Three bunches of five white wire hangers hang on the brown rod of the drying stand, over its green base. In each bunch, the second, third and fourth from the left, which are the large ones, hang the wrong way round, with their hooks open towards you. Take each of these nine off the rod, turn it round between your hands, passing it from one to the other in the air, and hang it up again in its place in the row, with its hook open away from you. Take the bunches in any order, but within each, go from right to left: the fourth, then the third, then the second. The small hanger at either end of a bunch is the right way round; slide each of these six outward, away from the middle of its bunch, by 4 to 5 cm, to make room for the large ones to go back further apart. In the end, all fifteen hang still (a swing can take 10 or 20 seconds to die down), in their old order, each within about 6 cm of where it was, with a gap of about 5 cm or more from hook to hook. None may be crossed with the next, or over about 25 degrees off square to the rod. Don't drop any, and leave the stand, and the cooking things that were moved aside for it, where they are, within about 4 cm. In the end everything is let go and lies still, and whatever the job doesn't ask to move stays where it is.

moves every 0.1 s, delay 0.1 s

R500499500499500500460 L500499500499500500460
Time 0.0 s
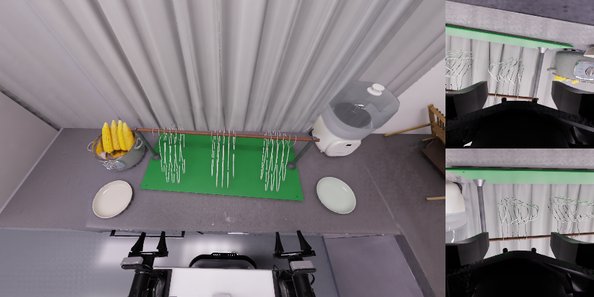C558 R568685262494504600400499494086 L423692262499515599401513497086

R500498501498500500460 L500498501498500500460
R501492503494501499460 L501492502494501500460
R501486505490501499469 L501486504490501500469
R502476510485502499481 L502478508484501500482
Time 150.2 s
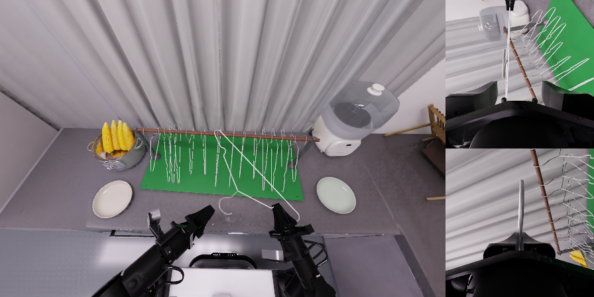C558 R542628278466488593464593498002 L491612269565534568462592490059

R487518513493499499499
R489514511494499500499
R491512509495499500499
R494507505496499500499
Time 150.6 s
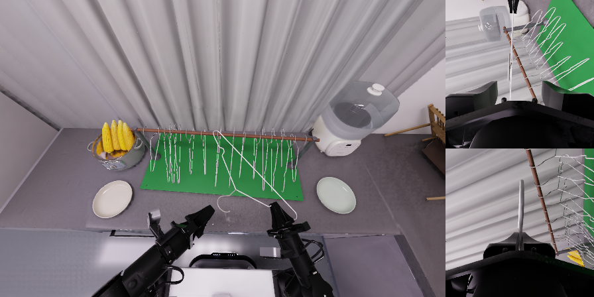C558 R540631280466493594464593494002 L491612269565534568462592490059

R496502501
R498499500
R499497499
R500497499
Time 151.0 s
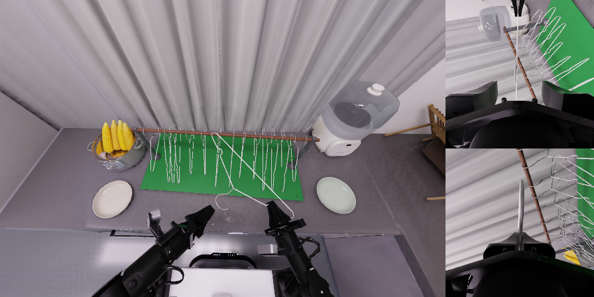C558 R539632280466495594464593492002 L491612269565534568462592490059

R500498499
hold
hold
hold
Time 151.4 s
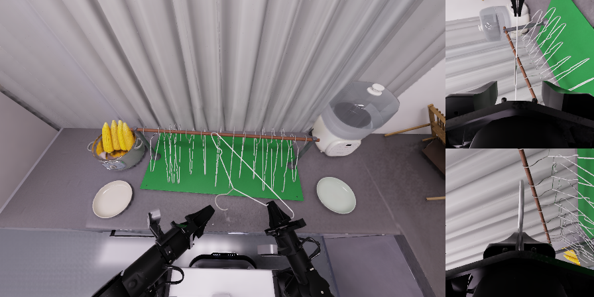C558 R539632280466495594464593492002 L491612269565534568462592490059

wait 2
L502500502
L503501503
L506502508501500499500
L511503512
L517506518502500500500
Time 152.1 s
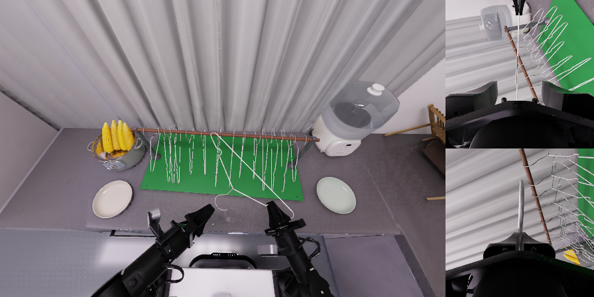C558 R539632280465495594464593492002 L491612271565532569463593491059

L522509522
L524511524
L524511523
L520508519
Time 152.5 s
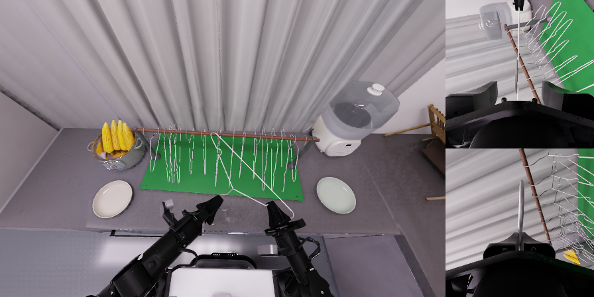C558 R539632280465495594464593492002 L497615278565533569462592492059

L516504516
L510498510501500498466
L505494505502500497466
L502492501502500497460
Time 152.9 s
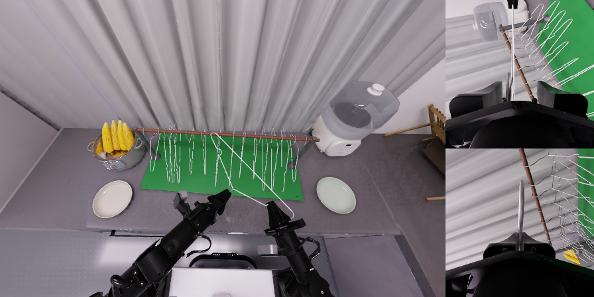C558 R539632280465495594464593492002 L503620283564535569461592491038

L499491500501500497471
L498494499500499498485
L497498499
L497498499
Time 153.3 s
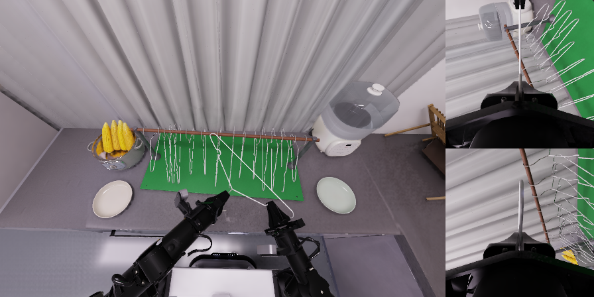C558 R538632280465495593466594492002 L504618283565532569463593493002

L497498499
L497498499
L498498499
L498498499
L499498500
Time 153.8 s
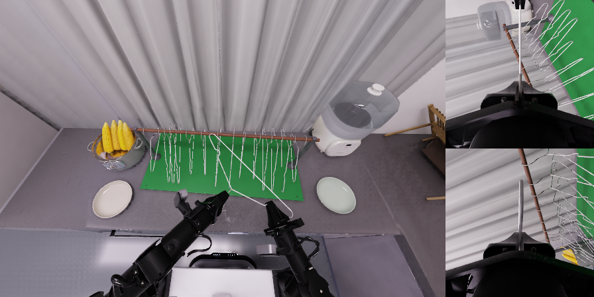C558 R538632281464495593465593491002 L503618283565533569462592492002

L499497500
L499497500
L500498500
L500498500
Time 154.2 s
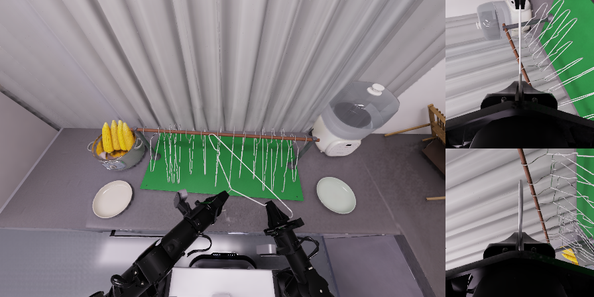C558 R538632281464495593465593491002 L503618283564533569463592491002

L500498499
L500498499
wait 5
R500500500501500500540
R500500500501500500540
R499500499501500498540
R498501498501500496528
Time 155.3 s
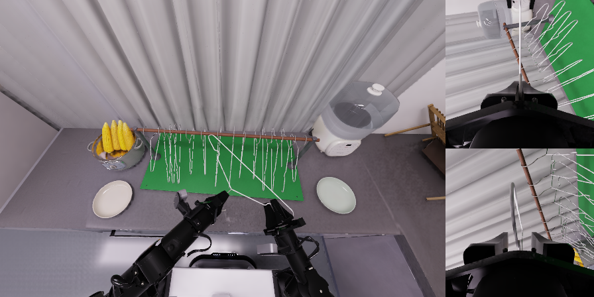C558 R538632281465495594461592491039 L503618283564533569464593489002

R497500495501500496514
R497499492
R496498488
R497496485
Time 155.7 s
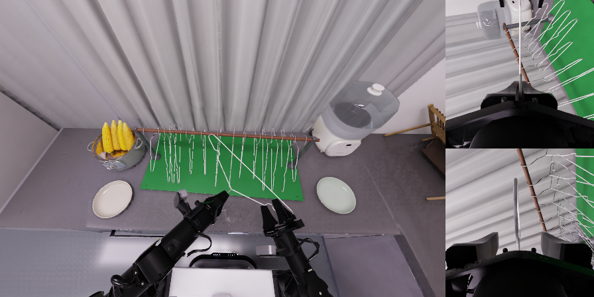C558 R538633279465496594464593491059 L503618283564533569463593490002

R496495483
R497494483
R497494485502500498500
R498493486503501497500
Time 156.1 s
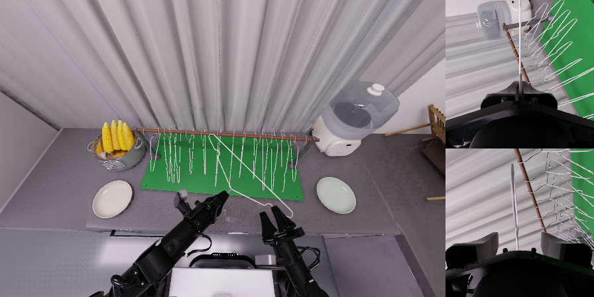C558 R536632273465498594462592488059 L503618283564533569463592491002

R498493489504501497500
R498492491505501497500
R497493495505500497500 L500499500506503506499
R498493496505500497500 L500500501512505513499
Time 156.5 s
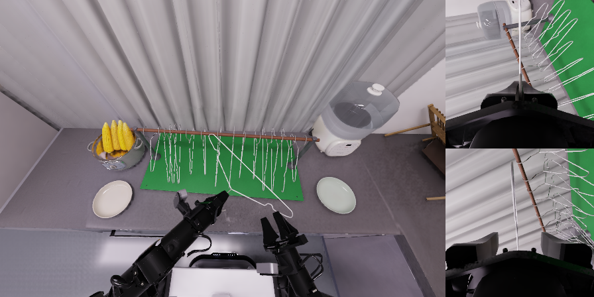C558 R536632270465498594462592488059 L503618283564533569462592492002

R498492498506500497500 L500500501525510527499
R498493499506500497500 L500500500534514537499
R496493499506499497500 L500500501543518547499
R496493499506499497500 L500500501548520552499
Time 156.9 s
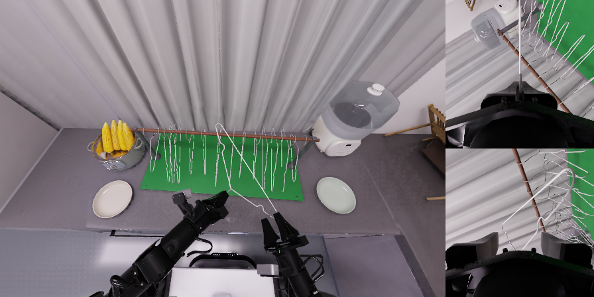C558 R537631269466498594462592488059 L503618284564532570438575522002

R496495499505499497500 L500500501550521554499
R496498499503499498500 L501501501550521555499
R496500499 L501501500550520554499
R497502500 L501501500550520554499
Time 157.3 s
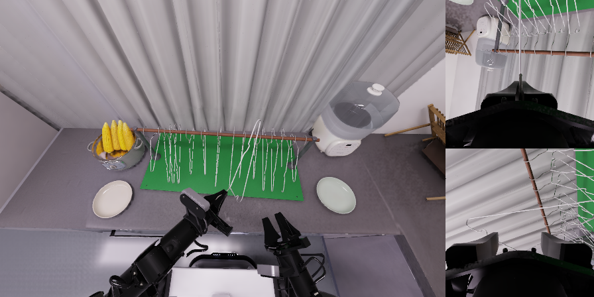C558 R537629269466494594463592492059 L503617284563531571424505565002

R497503500 L502501499550521554499
R498503500 L502501500550521555499
R499502500 L503502500550520555499
L503503499548520553499
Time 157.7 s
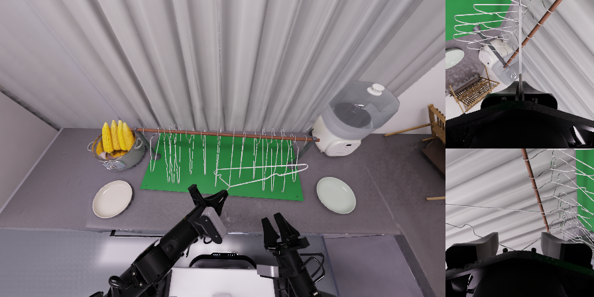C558 R536630269465494594463593492059 L503616284563528572471422556002

L503503499543518548499
L503503499539516543499
R500500501 L503504499528512532499
R500499502 L502504499519508522499
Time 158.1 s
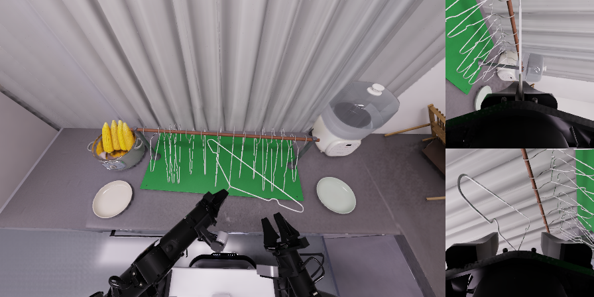C558 R536630269465494594463593492059 L504616283564527572520404518002

R500498505500501499500 L502504500509504511499
R500496507501501499500 L502504500502502504499
R500494511501502499500 L502504500
R501492513 L502504500
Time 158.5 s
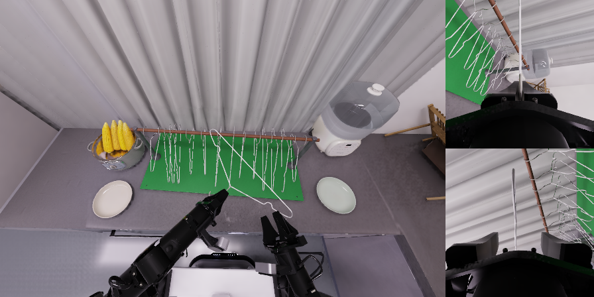C558 R536630271467494594466594494059 L503615283564527572536407503002

R503493515 L502504499
R504495515500500501500 L502504499497500499499
R504497514 L502504499497500499499
R504498513 L502504499
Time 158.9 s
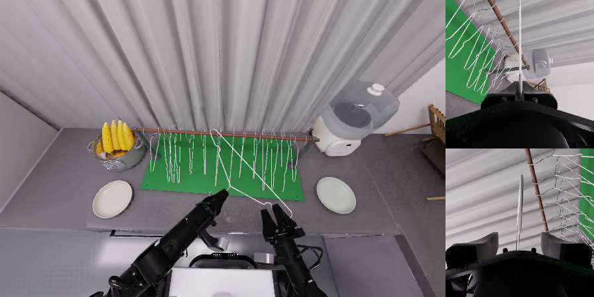C558 R537629276468494595468595495059 L503615283564527572536407503002

R504498511499498503500 L502503500
R504498508499498504500 L501503500
R503498505499499504500 L501503500
R503498503499499504500 L501503501
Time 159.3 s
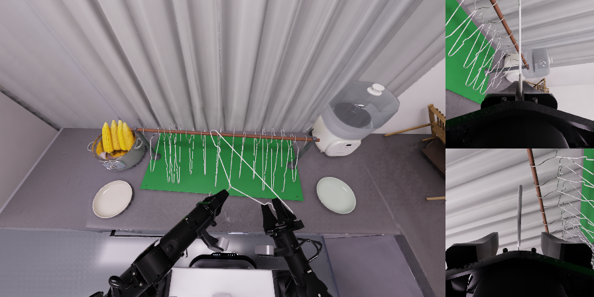C558 R537629281467493594469595496059 L504616283565527571534406504002

R503498501498499505460 L500503501
R503498499498500505460 L500502501
R503498498498500505460 L501502501
R504498498498500505474
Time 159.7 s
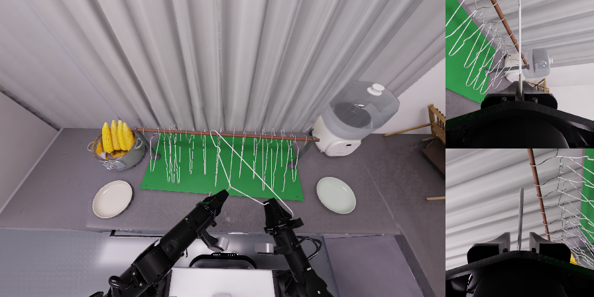C558 R537629281467493594470595496019 L504616283565528571535406505002

R504497498498500505489
R503497498499500504500
R503496498
R502496499
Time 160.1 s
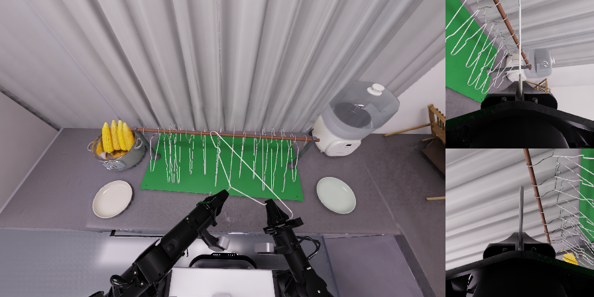C558 R537630281467495594467594494002 L504617283564529571535407506002

R502497499
R501498500
R501498500 L500498500
R501498500 L500498500
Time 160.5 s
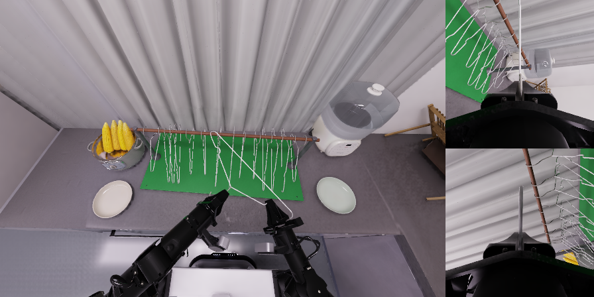C558 R537630281467495594467594494002 L504617283564529571535406506002

hold
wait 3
L499500499500500500540
L499499499500500500540
L498499498499500499540
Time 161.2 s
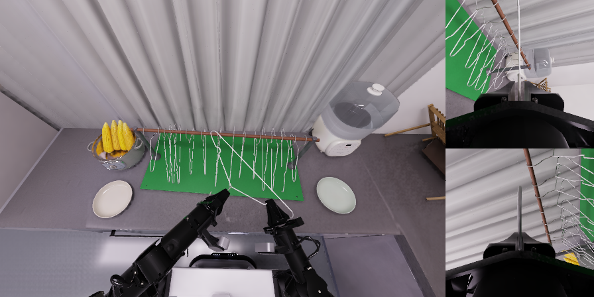C558 R537630282467494594467594494002 L504616283564528571536407504022

L496499496499500499528
L490497490499500499514
L485495484
R501501500498500504499 L478495478
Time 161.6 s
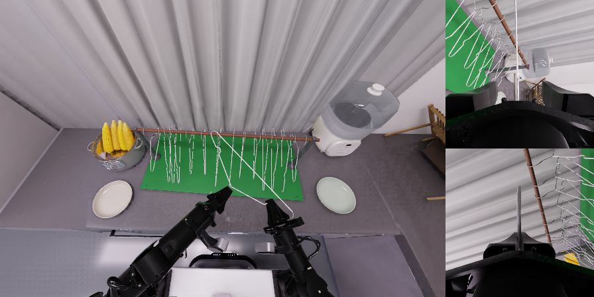C558 R538630282467494594467594494002 L502614282565526571534406503059

R502501500496501507499 L476498475
R501509500491502512499 L477501476496499502500
R500517500486503516499 L479503479496498502500
R498525498480505524499 L485506486497498502500
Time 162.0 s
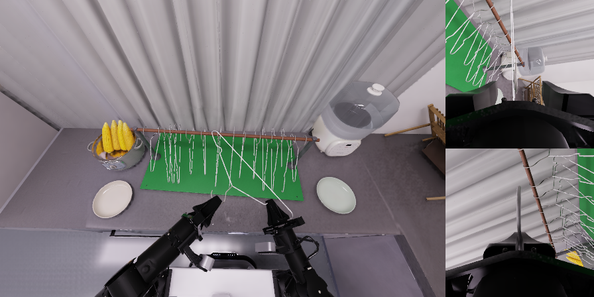C558 R538631281469497595460591490002 L495610274566525571533406502059

R495529497476506529499 L490508492497498502500
R489531493472508535499 L496511498497499503500
R483534492469509537499 L500513501496499503500
R476531493469511538499 L502513502497499503500
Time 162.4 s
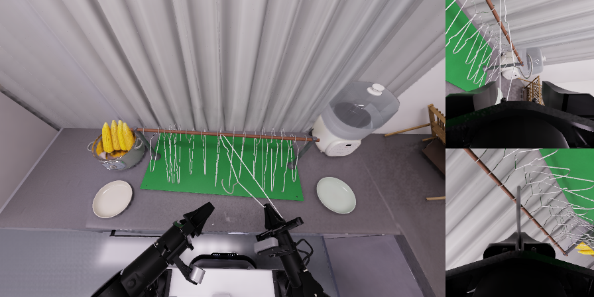C558 R536640279475516595428562470002 L492608270566524571532405502059

R469528494471511538499 L501513503497499503500
R462521502476514537499 L502513503497499503500
R457515508480515536499 L502512502497499503500
R454510523488517531499 L501510502497499502500
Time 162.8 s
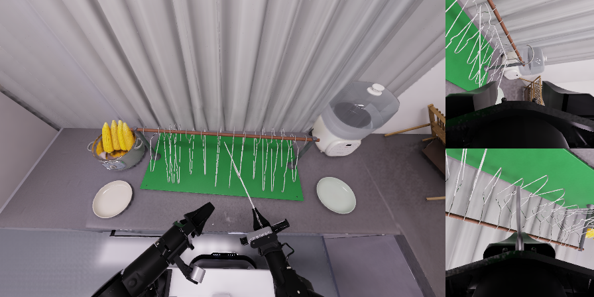C558 R526648278478535591407521470002 L492609270566525571533406503059

R454507535494517525499 L501507502498499502500
R460507547500516516499 L501505501
R467506555504515509499 L501503501
R475507559507514503499 L502502501
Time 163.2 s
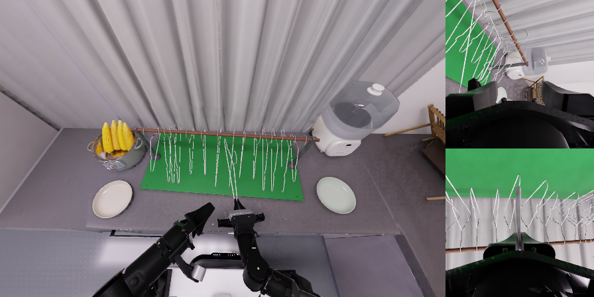C558 R510655292490541591401493492002 L492611271565527571534406505059

R481506560509513499499
R486504557509510498499
R489500554509507498499
R496493548508503497499
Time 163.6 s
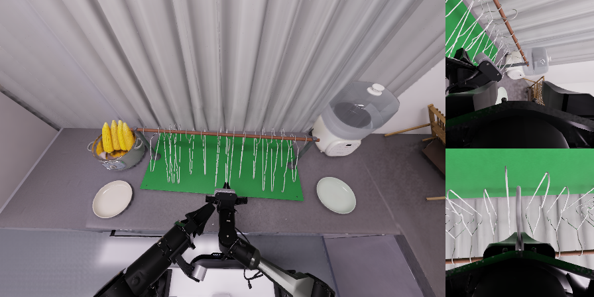C558 R502664312503538592400495505002 L492611271565528571535406505059

R503486544508500497499
R507484537507499498499
R508483532507498498499
R506492525506498499499
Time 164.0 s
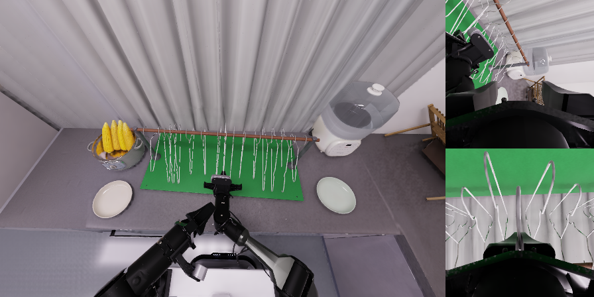C558 R500668325504537593400496506002 L492611271565528571535406505059

R505500520505498499499
R502505514504498499499
R501507509503498499499
R501505505502499499499
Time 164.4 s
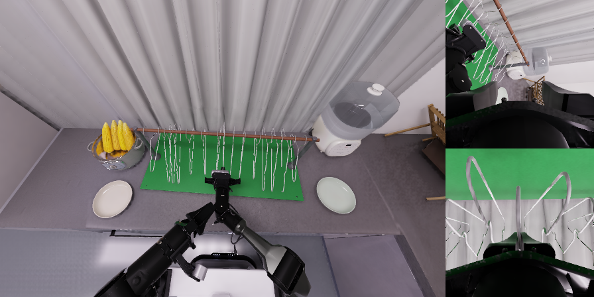C558 R499678333502538593400498503002 L492611271565528571535406505059

R502503502501499498499
R505492500
R506485498503500499499
R505485497503500500499
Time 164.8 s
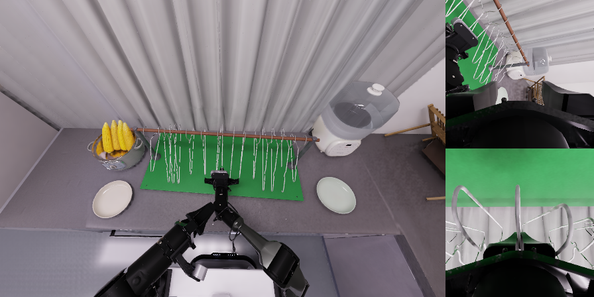C558 R498683334501539592400498502002 L492611271565528571535406505059

R505484496503500500499
R505484496
R505484496
R505485496
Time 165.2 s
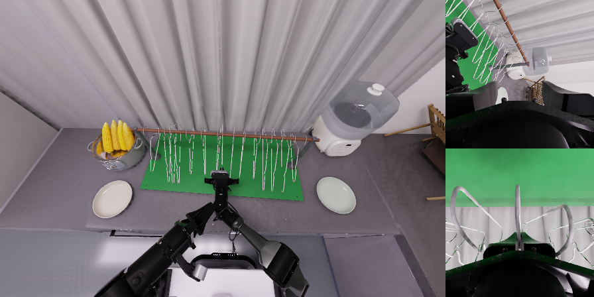C558 R498683334501539592400498502002 L492611271565528571535406505059

R505486497
R504487498
R502488499
R501492500
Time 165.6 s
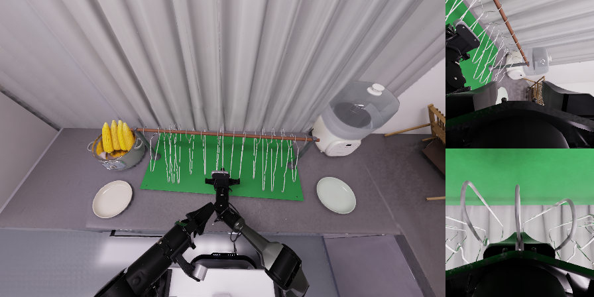C558 R499680334501537593400498502002 L492611271565528571535406505059

R501496500
R501498500
R501498500
hold
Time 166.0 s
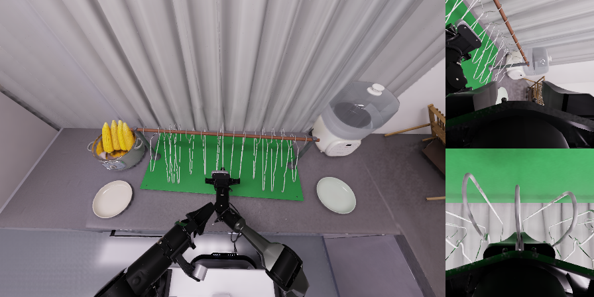C558 R499680334501537593400498502002 L492611271565528571535406505059

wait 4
R500499501
R501499501
R501500501
hold
R500503501
R500506502499500499499
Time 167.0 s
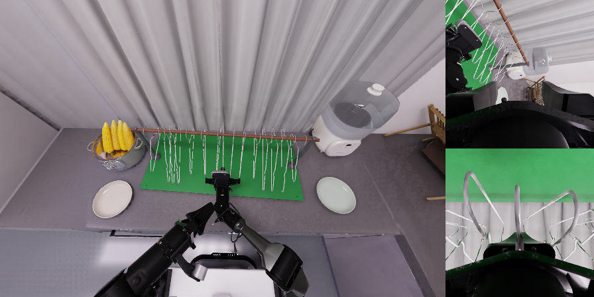C558 R500679334501537593400499502002 L492611271565528571535406505059

R500508502
R500510502
R500510502
R500510502
R500510502498500499514
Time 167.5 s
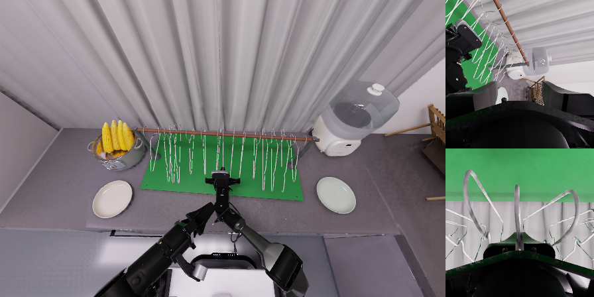C558 R499679334501536593400500502002 L492611271565528571535406505059

R500510502498500499512
R500510502498501499508
R500509501
R501506501
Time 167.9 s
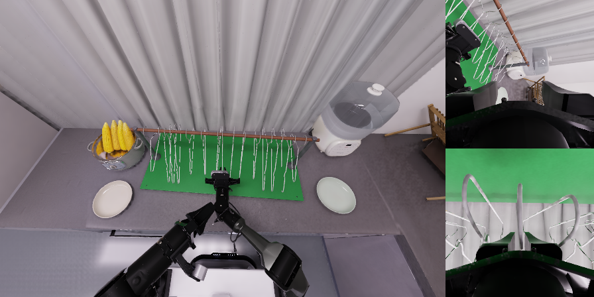C558 R499681334502537593400500502013 L492611271565528571535406505059

R501503500
R501499499 L500500500500500500462
R501497498 L500500500500500500462
R500491495 L500500500500500500475
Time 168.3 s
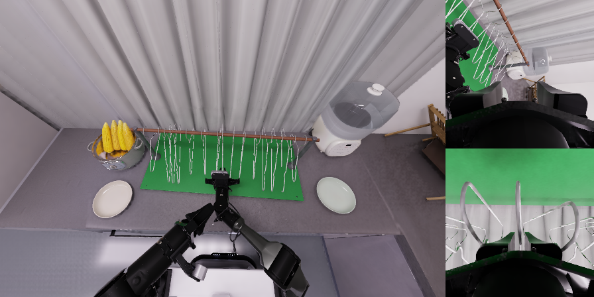C558 R499682334502538593400500502013 L492611271565528571535406505027

R499485492500499500500 L500500500500500500494
R498474486 L499501501499499499500
R498464481 L499502503498498499500
R509457477501499499508 L498508509494495496500
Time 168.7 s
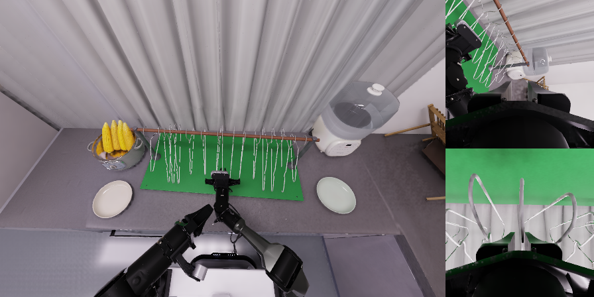C558 R500677331502539592400500502013 L492611271564528571534406506021

R520454474501500498508 L497513514490492494500
R532455471499501497505 L495523524484485489500
R539460468497501496500 L494531532480480486500
R538464461493493504500 L492540540475474481500
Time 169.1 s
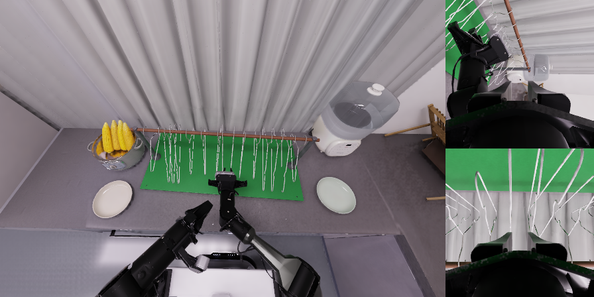C558 R509660323505538592400501505021 L491617276558532575523405524021

R536466457490486512500 L492544545473470476500
R537465455491485518539 L492546548473467471500
R535463455494485520539 L492546549473464468500
R534461458498488521525 L493545549476463466500
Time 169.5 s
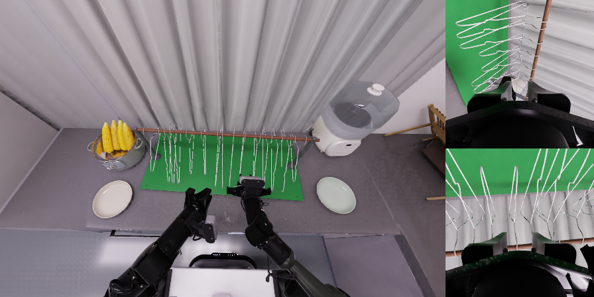C558 R528646307492548588401485499054 L490632291540544581482417553021

R533458461501490522506 L492544548478462465500
R528461467504493521500 L494542547482462463500
R524465472505495519500 L494540547485461462500
R515475480505496514500 L495537546488462463500
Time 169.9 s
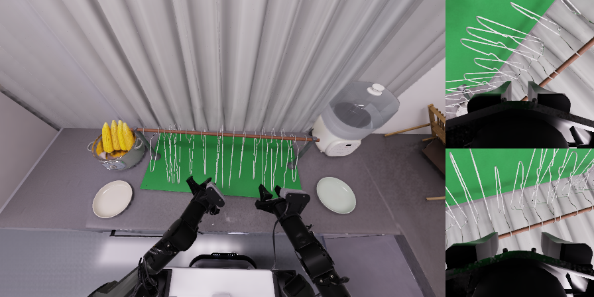C558 R543633293481545587406466496059 L490646305525551582437444553021

R507481488505497511500 L495533545491464464500
R498487498504497509500 L494523541495468468500
R493491505503497507500 L493514537499471471500
R489494512503496506500 L491506528501477478500
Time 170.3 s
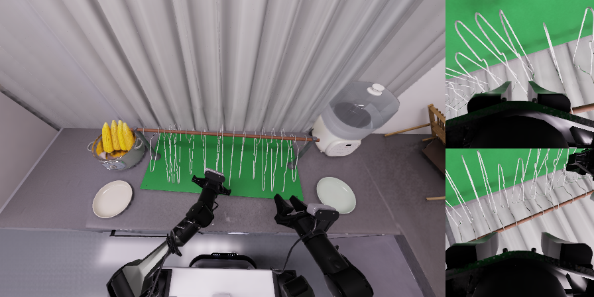C558 R551627283478542588409459497059 L492664321511556582404485523021

R486494516504496505500 L489500522502482484500
R485493517505496505500 L487493514503488491500
R485493518504497506500 L486487508504492495500
R485494518504497505500 L485483504504495499500
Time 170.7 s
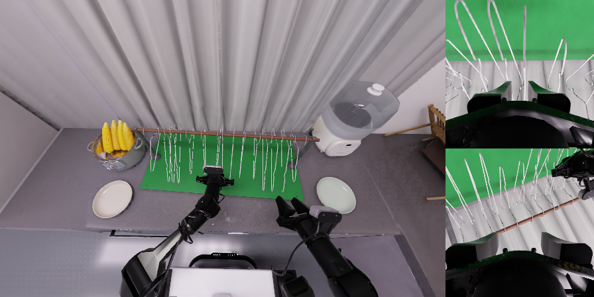C558 R551627283477543588409459497059 L494670327508556583400500509021

R484494519504497505500 L484480501504496501500
R486492517505497505500 L483479500504497502500
R489491514505498505500 L483479499504497502500
R492492510505499503500 L483480499504497502500
